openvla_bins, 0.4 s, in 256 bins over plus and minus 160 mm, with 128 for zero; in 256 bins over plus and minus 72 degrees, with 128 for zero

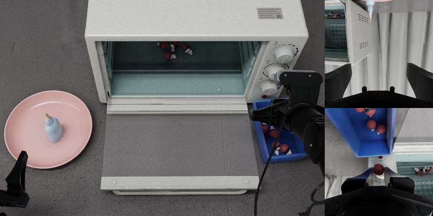R 248 -6 885, -6 -25 97, -100 1 -6, 19. L -291 85 741, 19 -78 59, -98 -17 8, 87. Camera 894, 1 -48 -87

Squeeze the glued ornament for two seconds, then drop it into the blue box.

127 148 163 127 128 128 47 128 128 127 128 128 128 254
